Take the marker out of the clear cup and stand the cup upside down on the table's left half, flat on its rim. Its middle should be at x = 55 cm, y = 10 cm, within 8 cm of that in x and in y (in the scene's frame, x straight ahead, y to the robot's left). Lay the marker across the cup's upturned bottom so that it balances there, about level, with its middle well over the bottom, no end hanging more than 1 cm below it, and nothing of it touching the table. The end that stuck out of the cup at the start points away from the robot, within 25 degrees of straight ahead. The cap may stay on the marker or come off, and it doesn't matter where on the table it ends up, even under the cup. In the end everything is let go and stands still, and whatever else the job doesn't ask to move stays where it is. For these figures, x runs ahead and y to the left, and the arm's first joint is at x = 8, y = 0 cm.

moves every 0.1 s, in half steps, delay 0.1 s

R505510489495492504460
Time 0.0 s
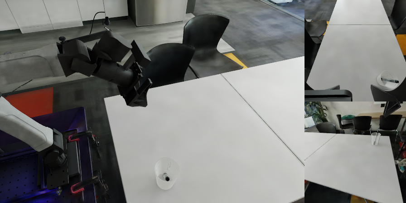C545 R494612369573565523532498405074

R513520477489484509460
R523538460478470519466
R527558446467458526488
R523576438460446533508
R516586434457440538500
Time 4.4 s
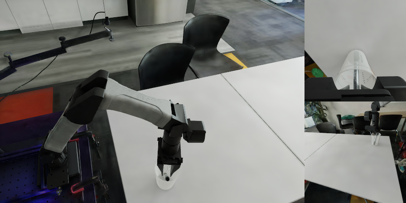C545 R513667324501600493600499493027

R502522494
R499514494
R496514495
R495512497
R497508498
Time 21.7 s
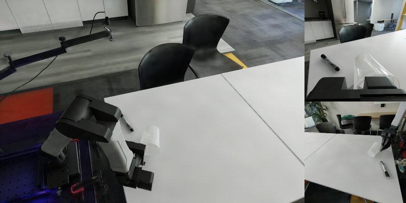C545 R488680363527514595596499473006

hold
hold
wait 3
R500506500
R500510500
R500508500498500499514
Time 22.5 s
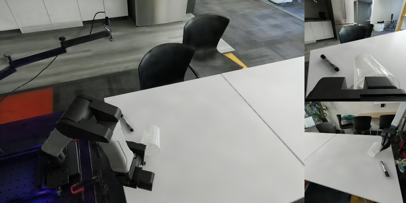C545 R488681363527514595596499473006

R500504500498500499506
hold
R498502499499500502495
R498502499499500502505
hold
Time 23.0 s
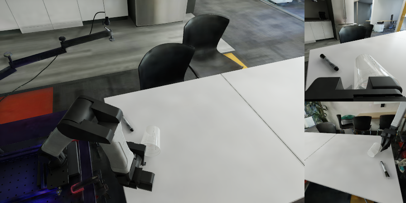C545 R488681363527513595596498473014

hold
hold
R493498475499500502512
R487496452497500501512
R480480438488502504507
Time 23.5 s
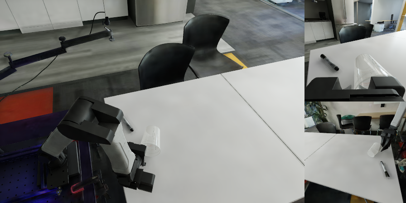C545 R491681360529513595596497471027

R459464440480502508500
R450428473463496516500
R468398493447490517500
R490392515433488517500
R502412528426492522500
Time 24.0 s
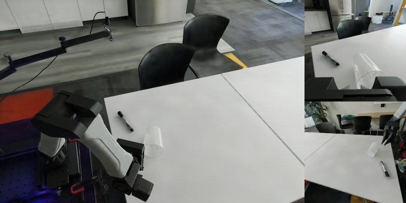C545 R488664353528534590596490473025

R506448538422498529513
R515466535419504529513
R522482532415508524520
R524490529413510520510
R522502525413510518520
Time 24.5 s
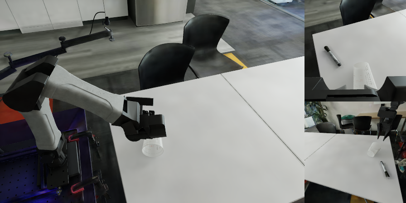C545 R492654367515573567599491488053

R522514520413510518510
R519530515410510518518
R514534515409508515509
R514528515410506514507
R515522513413504510500
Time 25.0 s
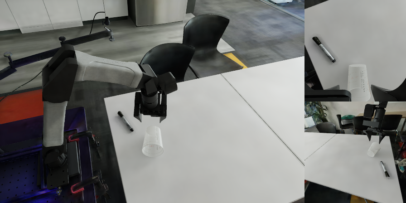C545 R499659379507597524600494495075

R513516506421502509500
R506510502427502508500
R497520491441502508500
R493530485455502505500
R486532478471502504500
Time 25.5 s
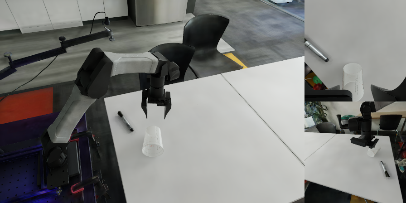C545 R504665385503599488600497499074

R489528480482502502500
R495516489488502499500
R496512495491500499500
R498512496493500500500
R497512498494500498500
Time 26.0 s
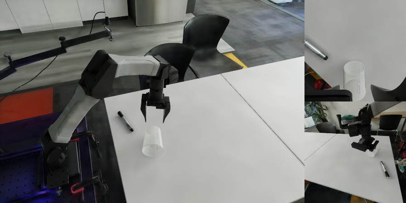C545 R503667383501598482600498498074

R497512498
R497510498
R496510499
R496508502
R499506502
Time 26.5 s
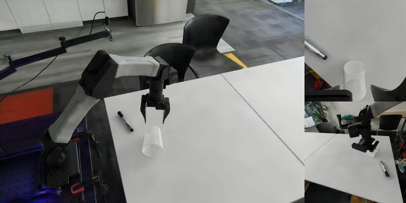C545 R502668382502598479600497498074

hold
hold
hold
hold
R499514494
R498528489
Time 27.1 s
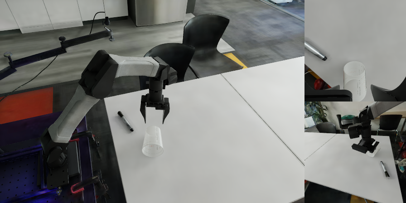C545 R502669382502598479600497498074

R499538484
R503536488
R511532495
R516530499
R516532499
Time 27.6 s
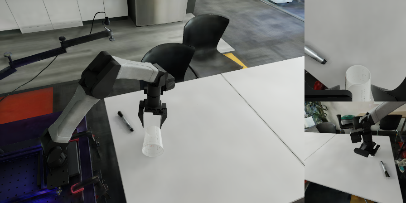C545 R500677381501598478600498498074

R512536496
R511536495
R511536495
R509532497
R509526497
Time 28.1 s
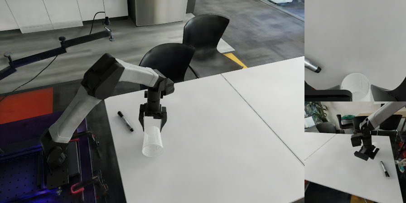C545 R500684381502598478600498498074

R509516497
R509506497
R509500497
R508500496
R506498495
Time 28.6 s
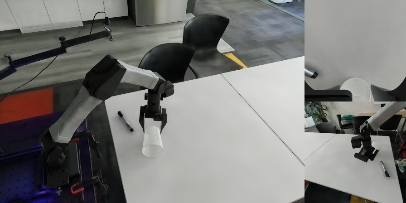C545 R501686381502598479600497498074

R506498495
R506498495
R505498496
hold
hold
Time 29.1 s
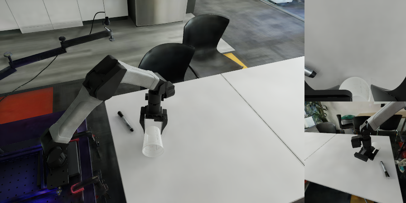C545 R501686380502598479600497498074

R501498503500498500495
R501500503500498500495
R501500503500500500490
R501500503500500500490
R501500503500500500495
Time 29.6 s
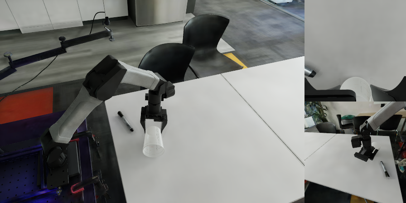C545 R501686380502598479600498498069

R501500503500500500490
R501500503500500500495
R501474503504500501495
R501450503508500498495
R506422512523502499505
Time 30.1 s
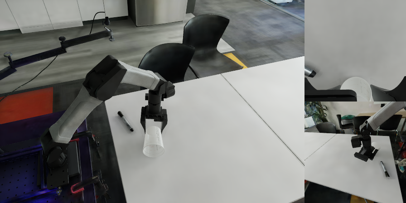C545 R501686380501598479600498499069

R509394518537502496500
R521378529552504492500
R524376539561504489500
R519396542567504490500
R513416545568502493500
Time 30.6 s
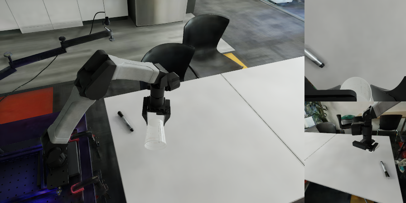C545 R505669384504600506600496494069

R507434546569502494500
R507444546571502495500
R509444547572502494500
R513438548574500491500
R516438550574500488500
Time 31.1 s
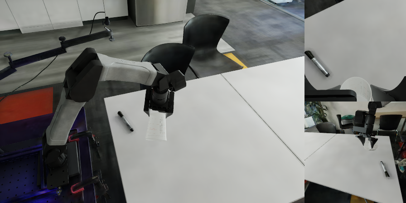C545 R506662389505590543599500488069

R517436553575500486500
R519442554576502484500
R518448551578502486500
R519450550578504486500
R522448549579504484500
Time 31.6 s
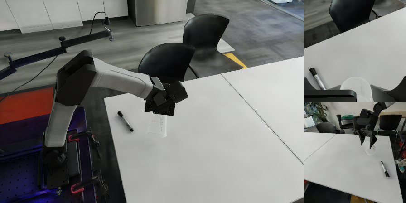C545 R508660395510565575599503484069

R525448549578504481500
R528446548580502479500
R528448544575502479500
R529454539571500478500
R521482529554498481500
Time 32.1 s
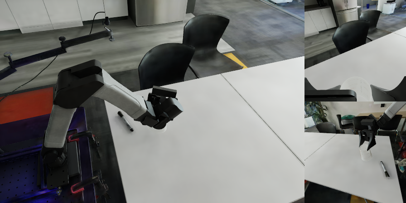C545 R511660401518529594598507479069

R512500521541496487500
R508498513526496486500
R503500507516498491500
R494498501508498496500
R491498499
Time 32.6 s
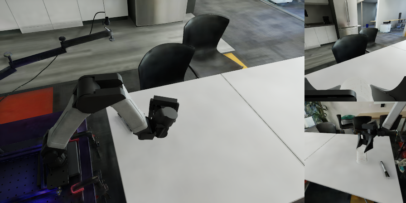C545 R514663403519512597598503480069

R489496498
R489496498
R489498498
R489498498
R489498498
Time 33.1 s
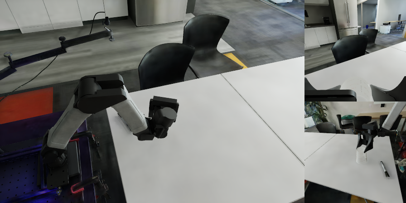C545 R513663403519512598598504481069

R494496498
R497496498
hold
hold
hold
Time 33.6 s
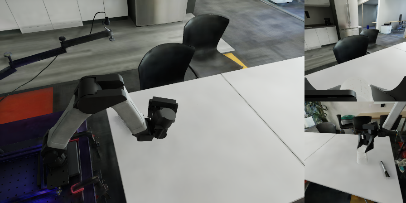C545 R512663403518511598598504481069

hold
R500498500500502500514
R500498500500502500505
hold
R504496501
R504494501
R504494501
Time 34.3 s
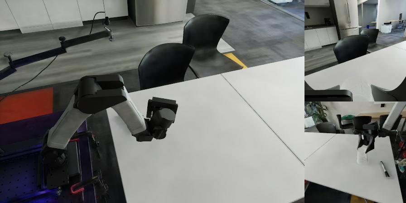C545 R512663403518511598598505481074

R505478496
R504462491
R501438484
R499424477
R490422476498506506500
R480426476497510515500
R465466488494528530500
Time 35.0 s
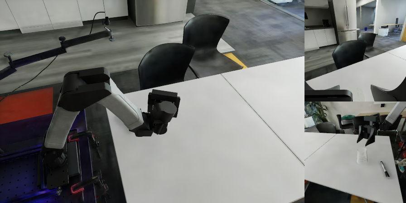C545 R513646399522509597597501478074

R456502497491546545500
R453534502489558555500
R456544508488564557500
R461538507486570556500
R466534501485574553500
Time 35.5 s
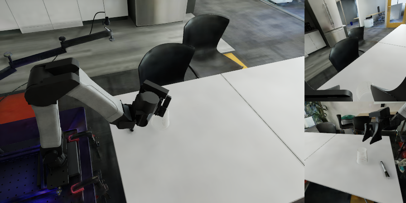C545 R503645400546524586583522449074

R469534496485576553500
R468542490484578555500
R463552484485580557500
R455558481484580559500
R451564476481580560500
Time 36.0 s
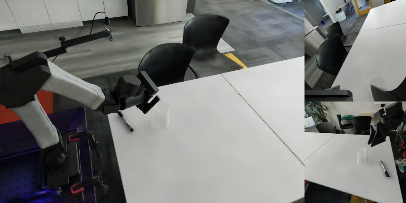C545 R497647404567544560548536420074

R449564475481580560500
R451560476479580559500
R456546479481580552500
R455546481481580552500
R448560477478580553500
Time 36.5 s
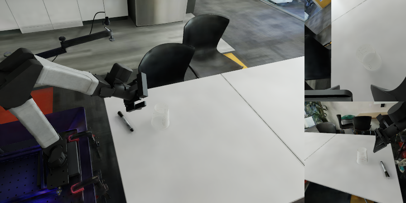C545 R490653404568569526498538407074

R439572473476578556500
R431572470476576556500
R430566471477576555500
R430558474478574553500
R433552478479570549500
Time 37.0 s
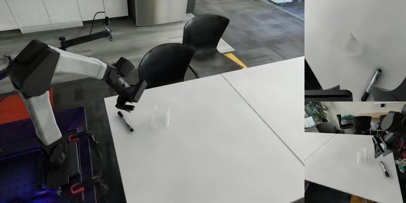C545 R482664403546588493448521417074

R434546479478564546500
R439538483482554541500
R443532488485544536500
R451524490490534529500
R459518496491524523500
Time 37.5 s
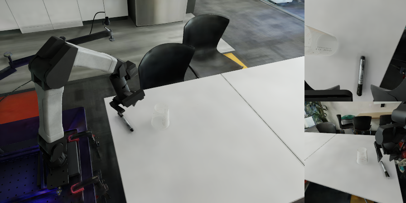C545 R474671400521594474421501438074

R470514501493514517500
R478510504495506511500
R484508506497502508500
R487508505497500508500
R487508505497498508500
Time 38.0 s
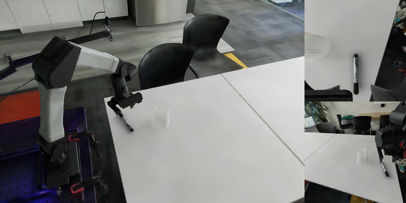C545 R472671399515595472417497444074

R489508505495498507500
R489508505
R493506503
R497502501
hold
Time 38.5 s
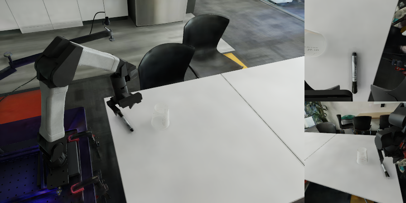C545 R471672400513595470418494443074

hold
hold
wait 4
R505520496503500499495
R508542491504500501495
R510566485503500502490
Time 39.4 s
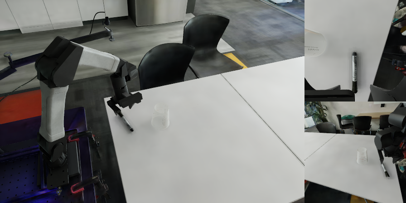C545 R471673401514595471418495443066

R509582480502500504490
R511576481503500502495
R513564487504498501490
R513544495506496499490
R512534496504496498490
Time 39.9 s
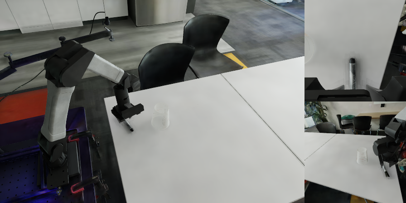C545 R472687397511595471417492444036

R506522495
R502514494503498499490
R500510490
R498510489
R496508488499498502490
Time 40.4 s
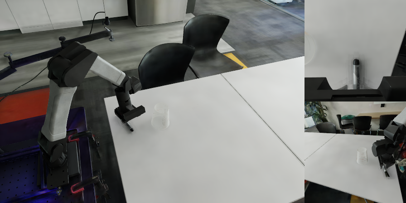C545 R474688398512595473417495444037

R496508488499498502495
R495506489499498502490
R499502494499500502490
R500500500500500500490
R502498501500500500493
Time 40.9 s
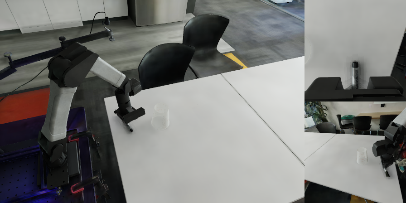C545 R473690396511595472418493443016

R502498501500500500492
R501498503500500500493
R502498501500500500494
R502498501500500500495
R502498501500500500505
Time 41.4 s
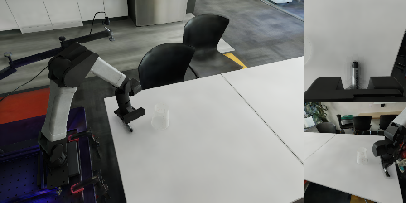C545 R473690396511595472418493443013

hold
hold
hold
hold
hold
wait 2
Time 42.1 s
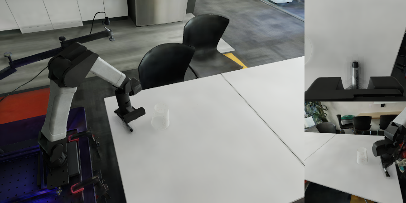C545 R473689396512595472418493443013

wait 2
R500474500
R500446500
R506396502501494498500
R515352503502490497500
R541338504503468495500
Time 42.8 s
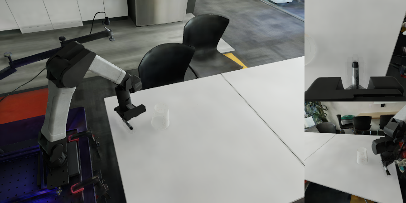C545 R474680397511595472419492442013

R557350498502448497500
R565390486496430499500
R564418478490420500500
R564440481487414501500
R568456486489410502500
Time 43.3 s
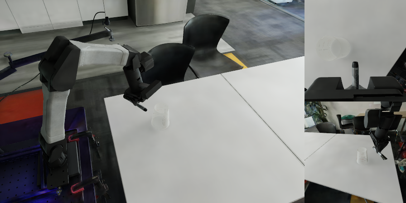C545 R491655400525595483444499417013

R570478490489408502500
R569490492491408503500
R568502496492410502500
R573506504496410499500
R569510506497416498500
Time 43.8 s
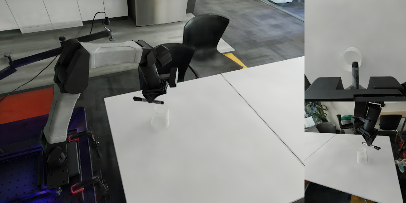C545 R505652400530595493492495400013

R565510508498422496500
R553518507499436497500
R542528509499448497500
R526534508501466498500
R514536507501478498500
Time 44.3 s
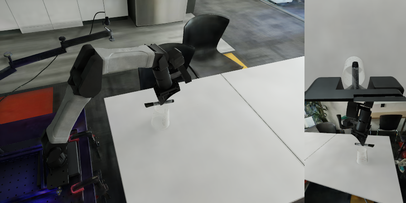C545 R514656400530595503528494404013

R509524508502488497500
R505518506501494498500
R501514503
R501514503
R501514503
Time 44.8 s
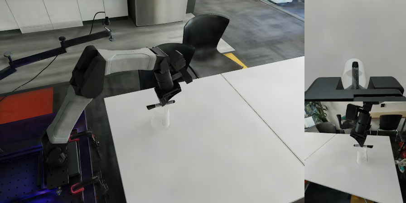C545 R515657401531595506533495406013

R501512503
R499512502
R497512501
R496508499
R497506501
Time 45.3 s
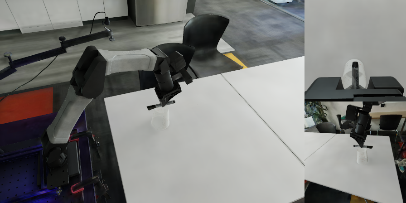C545 R515658401531595506533495406013

hold
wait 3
R498506503
R498512503501500498500
R497518505
R498516503501500496500
